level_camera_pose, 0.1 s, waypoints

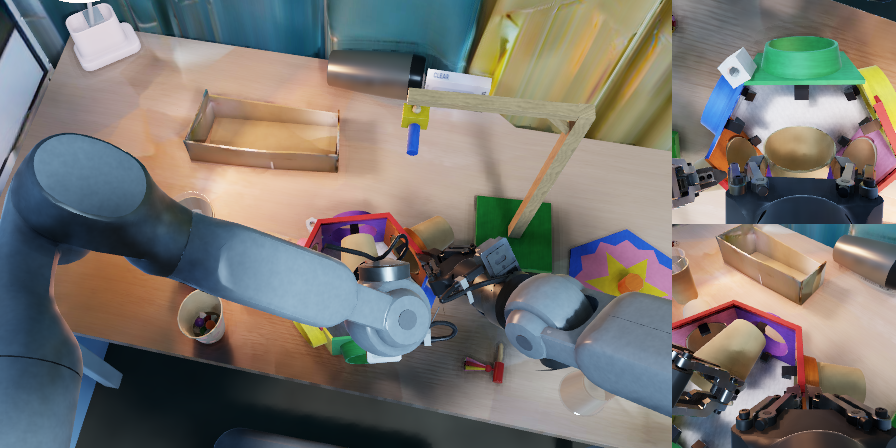R 133 986 390, -39 75 54, 81 0 59, 8. L 41 987 351, -4 90 43, -100 1 -10, 70. Camera 1089, 0 91 41, 100 0 0
R533746347461575554581500559008 L510747338496590543400501490070

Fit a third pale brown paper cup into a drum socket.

R533746348461575554581500559000 L510760339496589545400500492029
